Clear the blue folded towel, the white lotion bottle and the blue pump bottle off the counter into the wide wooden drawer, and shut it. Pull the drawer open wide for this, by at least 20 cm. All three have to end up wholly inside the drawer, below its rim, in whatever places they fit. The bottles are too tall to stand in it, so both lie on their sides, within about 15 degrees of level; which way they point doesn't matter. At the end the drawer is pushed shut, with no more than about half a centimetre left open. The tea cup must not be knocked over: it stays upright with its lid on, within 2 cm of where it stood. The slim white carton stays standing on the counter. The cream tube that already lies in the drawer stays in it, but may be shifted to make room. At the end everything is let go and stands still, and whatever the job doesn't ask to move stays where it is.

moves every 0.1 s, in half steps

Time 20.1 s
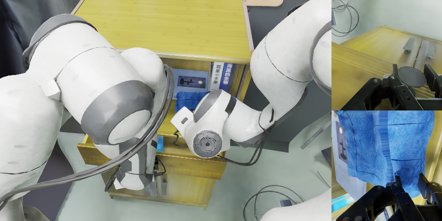C549 R522688393498571571502571429030e569545311 L484726362534593514407535494042e472562316

L489486371496506497490
L489486369494506497490
L488486375494506497490
L489486371494506499490
L487486369494504499490
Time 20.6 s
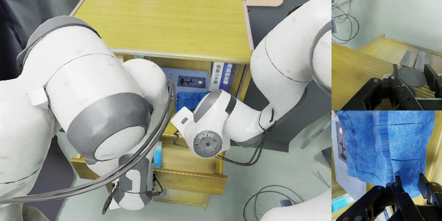C549 R522688393498571570502571429030e569545311 L482726346534593513407535494042e473559309

L488488373494504499490
L487488379494504499490
L489488392494504499490
L490490406494504499490
L492490419496504499490e495484454
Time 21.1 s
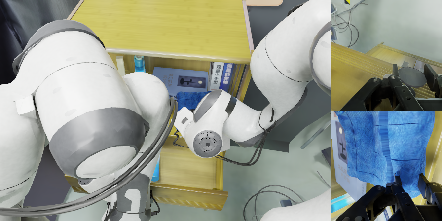C549 R522688393498571570502571429030e569545311 L481726332535593512407535493042e473557303

L492490429496504499490e495486454
L492490437496504499490
L493492444496504501490
L492494447496504501490
L492496449496504501490
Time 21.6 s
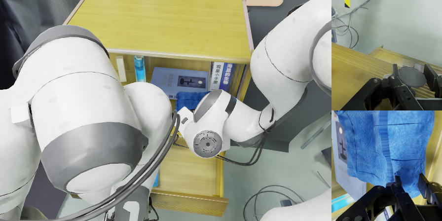C549 R522688393498571570502571429030e569545311 L480726326535593512407535493042e474557299

L490498447493504503490e502496458
L489498451493504503490e503496456
L490498455495504503490
L492498460495504503490
L492498466495504503490
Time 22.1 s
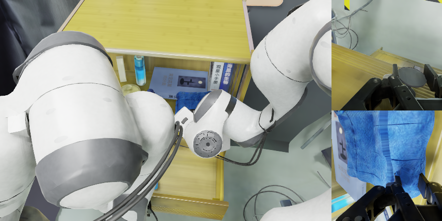C549 R522688393498571570502570429030e569545311 L480726324534593511407535493042e474557296

L492498470
L493498472
L493498472
L493498472
L493498472
R502494488500502500490 L493498472496504501528
R503490474500506498490 L493498472496504501528
